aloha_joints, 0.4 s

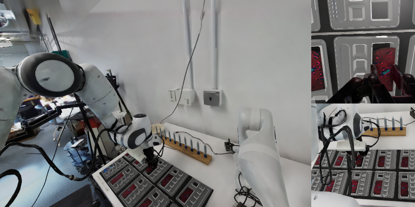R joints 11 35 4 -125 -6 161 11, 525 145 38, 0 0 -100, -15 99 0, 29. Camera 290 -402 644, 50 80 -34, 81 -57 -16
[0.184, 0.615, 0.074, -2.186, -0.102, 2.812, 0.189, 0.33]

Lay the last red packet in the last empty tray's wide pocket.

[0.184, 0.612, 0.075, -2.190, -0.099, 2.813, 0.193, 0.49]
